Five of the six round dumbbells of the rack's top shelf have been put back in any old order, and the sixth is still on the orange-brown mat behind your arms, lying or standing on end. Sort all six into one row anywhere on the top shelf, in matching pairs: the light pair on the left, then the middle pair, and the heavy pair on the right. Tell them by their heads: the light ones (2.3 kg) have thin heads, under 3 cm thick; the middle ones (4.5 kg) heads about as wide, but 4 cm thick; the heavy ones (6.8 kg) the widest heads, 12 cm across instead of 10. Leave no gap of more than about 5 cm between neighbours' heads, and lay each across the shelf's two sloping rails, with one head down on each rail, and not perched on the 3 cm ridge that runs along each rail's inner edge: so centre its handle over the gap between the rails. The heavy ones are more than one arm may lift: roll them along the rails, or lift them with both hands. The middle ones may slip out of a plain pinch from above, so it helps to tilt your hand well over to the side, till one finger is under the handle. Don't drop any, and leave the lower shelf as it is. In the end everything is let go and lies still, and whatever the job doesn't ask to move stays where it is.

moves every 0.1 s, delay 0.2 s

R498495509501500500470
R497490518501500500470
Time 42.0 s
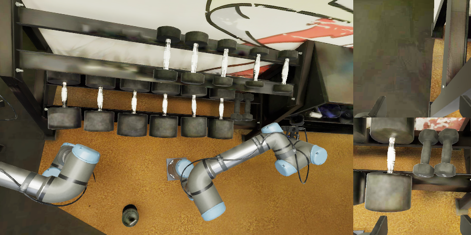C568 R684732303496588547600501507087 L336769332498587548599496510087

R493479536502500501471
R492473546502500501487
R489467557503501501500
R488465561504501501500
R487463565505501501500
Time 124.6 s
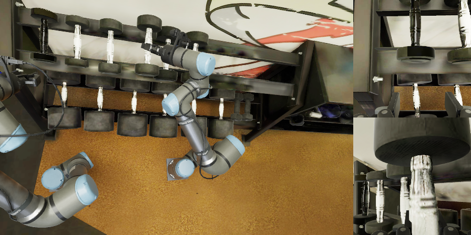C568 R506687382432553551571565527029 L402693339499576565600500501058

R489502504
R489502504
R489502504
R493499503
R495500503
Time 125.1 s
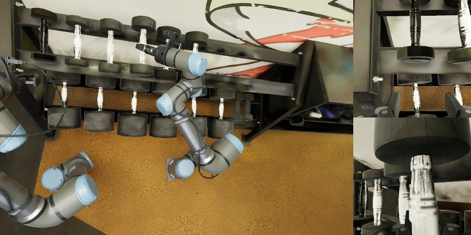C568 R501692385433553551571565527029 L402693339499576565600500501058

R496501504
R495505505
R495505505
R494505505
R494505505
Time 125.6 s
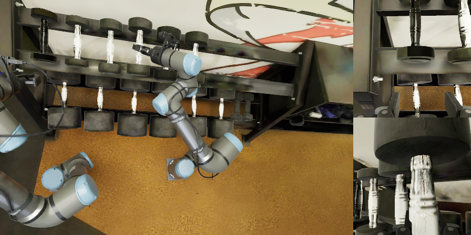C568 R498697387433553551571565527029 L402693339499576565600500501058

R494505505
R496502504502500501490
R497502504
R498502505502501500490
R500504505
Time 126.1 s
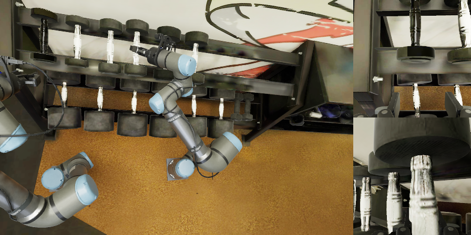C568 R495704390433554551572564527029 L402693339499576565600500501058

R500505506
R499506505502500501490
R499503505
R500501504502501500490
R501497503
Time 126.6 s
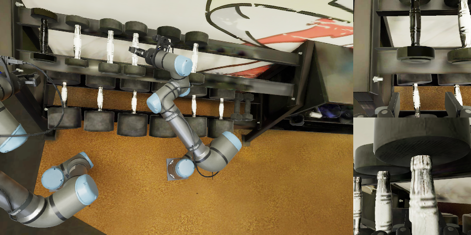C568 R494710392434555551573563526029 L402693339499576565600500501058

R502496503
R501497502
R501497502
R501497501
R501497501
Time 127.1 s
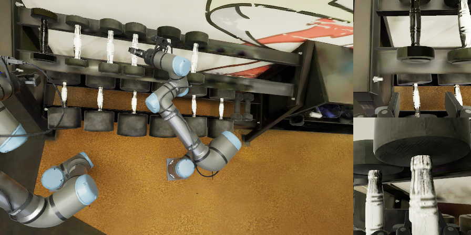C568 R494713394435556552574562526029 L402693339499576565600500501058

R502497501
R501499501
R501501501
R502501501501500501528
R502500501500500500528
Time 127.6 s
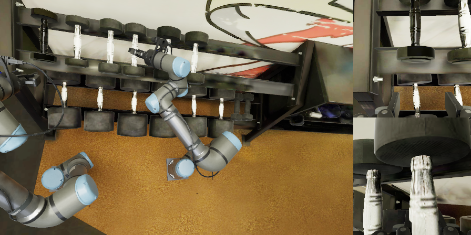C568 R494714394434554553573563527029 L402693339499576565600500501058

R503500501500500500528
R503500500500500499519
R507498497500500500506
R512494492
R522485484
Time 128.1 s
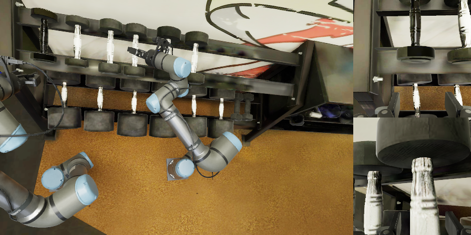C568 R495713393434553553572563527058 L402693339499576565600500501058

R529481478
R521486484
R509495493
R500502501
R500502501
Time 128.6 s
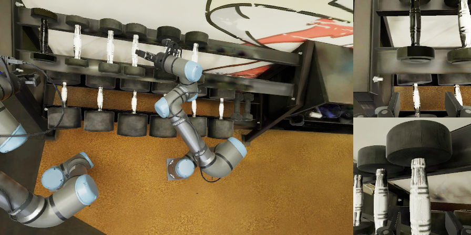C568 R504707387434553553572564527058 L402693339499576565600500501058

R500500500
hold
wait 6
R505491495
R510481490
R514475484
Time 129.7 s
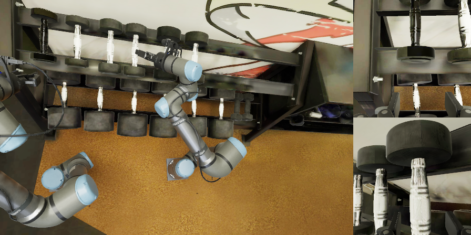C568 R504706387434553553573563527058 L402693339499576565600500501058

R514476482
R509485487
R504493494
hold
hold
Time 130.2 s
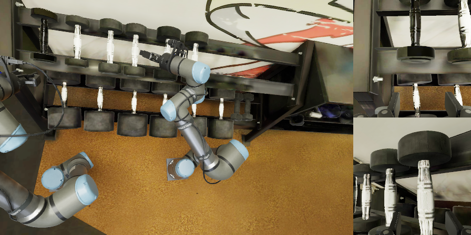C568 R508698381434553553573563527058 L402693339499576565600500501058

hold
hold
hold
hold
hold
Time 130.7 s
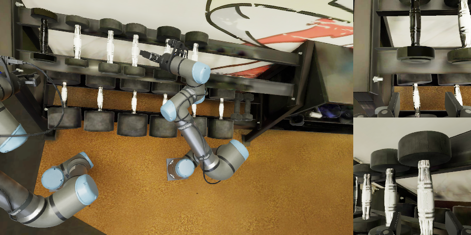C568 R509698381434553553573563527058 L402693339499576565600500501058

hold
hold
hold
hold
hold
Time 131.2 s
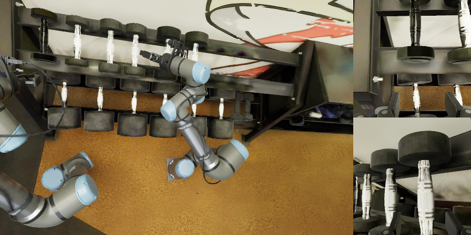C568 R509698381434553553573563527058 L402693339499576565600500501058

done
